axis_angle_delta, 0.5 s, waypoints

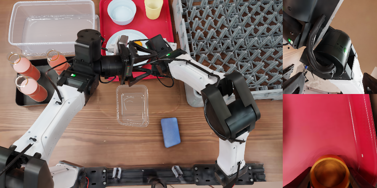R 401 -73 20, 35 -6 -94, -16 -99 1, 39. L 313 -3 268, 14 -96 -23, 33 -17 93, 69. Camera 24 31 890, 30 -1 -95, -3 -100 0

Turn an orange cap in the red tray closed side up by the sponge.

right position: 0.5 0.6 1.7; rotation: 0.59 -0.03 0.81 3.0; gripper: 3.4
left gripper: 6.8
